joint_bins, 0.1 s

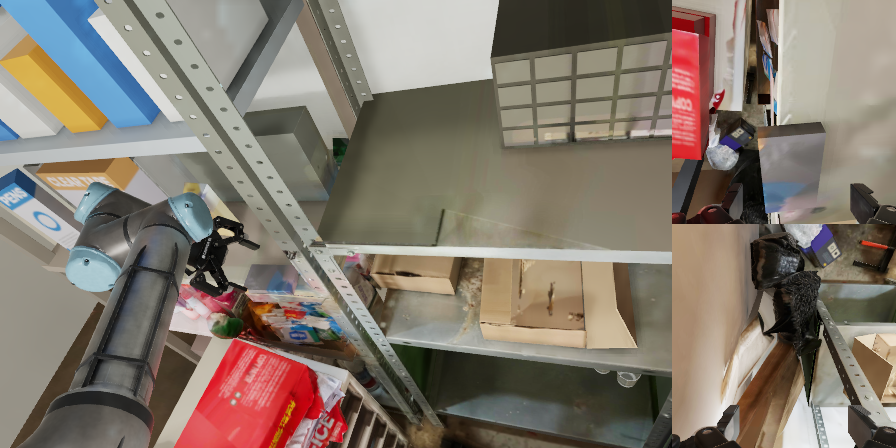R joints 45 -127 111 -94 -70 -42, 372 -360 428, 47 1 -88, -1 100 1, 87. L joints 115 -74 86 -94 -121 118, 516 539 268, 11 -51 -85, 99 1 12, 87. Camera 140 -3 929, 54 43 -73, 24 -90 -35

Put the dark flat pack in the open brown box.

128 128 128 128 128 128 253 127 128 130 126 129 126 254
